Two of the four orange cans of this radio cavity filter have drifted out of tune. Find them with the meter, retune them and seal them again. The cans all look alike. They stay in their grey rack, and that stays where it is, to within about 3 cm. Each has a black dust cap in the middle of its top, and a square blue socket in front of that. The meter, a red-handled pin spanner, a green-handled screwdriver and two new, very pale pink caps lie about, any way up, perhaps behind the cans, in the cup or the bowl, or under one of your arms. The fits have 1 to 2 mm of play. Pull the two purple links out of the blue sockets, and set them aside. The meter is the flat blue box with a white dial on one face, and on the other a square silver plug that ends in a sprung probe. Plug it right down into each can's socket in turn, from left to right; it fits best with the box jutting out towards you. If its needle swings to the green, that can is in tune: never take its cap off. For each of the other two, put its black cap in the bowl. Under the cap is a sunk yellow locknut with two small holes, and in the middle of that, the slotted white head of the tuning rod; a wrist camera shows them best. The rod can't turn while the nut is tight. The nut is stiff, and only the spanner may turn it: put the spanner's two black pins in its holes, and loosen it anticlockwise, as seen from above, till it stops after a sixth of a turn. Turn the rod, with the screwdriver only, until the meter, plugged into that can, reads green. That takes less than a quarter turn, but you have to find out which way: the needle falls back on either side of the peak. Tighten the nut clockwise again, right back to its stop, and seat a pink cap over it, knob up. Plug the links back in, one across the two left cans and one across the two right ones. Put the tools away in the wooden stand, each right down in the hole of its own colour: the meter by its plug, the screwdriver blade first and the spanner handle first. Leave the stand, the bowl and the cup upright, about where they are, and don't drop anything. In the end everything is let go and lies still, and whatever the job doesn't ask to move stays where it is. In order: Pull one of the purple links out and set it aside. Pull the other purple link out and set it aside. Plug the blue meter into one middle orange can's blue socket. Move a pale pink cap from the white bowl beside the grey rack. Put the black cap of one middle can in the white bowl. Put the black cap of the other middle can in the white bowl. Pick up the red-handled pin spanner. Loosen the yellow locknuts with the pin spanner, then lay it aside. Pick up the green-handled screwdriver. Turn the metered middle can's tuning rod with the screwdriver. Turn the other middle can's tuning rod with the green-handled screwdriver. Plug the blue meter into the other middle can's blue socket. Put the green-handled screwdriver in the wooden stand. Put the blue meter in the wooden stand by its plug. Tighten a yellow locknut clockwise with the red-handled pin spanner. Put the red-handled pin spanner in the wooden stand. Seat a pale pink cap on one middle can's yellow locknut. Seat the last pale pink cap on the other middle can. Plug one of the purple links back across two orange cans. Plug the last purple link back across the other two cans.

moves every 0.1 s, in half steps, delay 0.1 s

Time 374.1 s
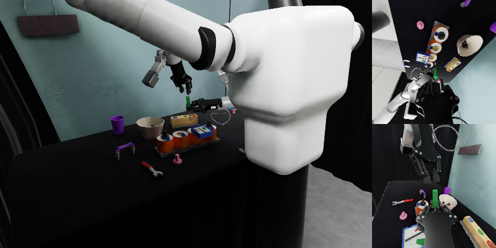C522 R502585503401509491489480597015e638542500 L504567497526589537424495565030e454484405

L499504502
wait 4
L504514505502502501500
L508526511
L506522505
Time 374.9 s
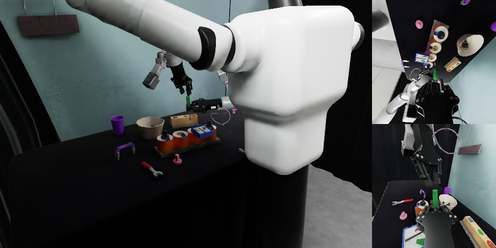C522 R502585503401509491489480597015e638542500 L504569498526589538424494565030e454485406

L504518505
L503516508
L505518507502500501500
L504514506
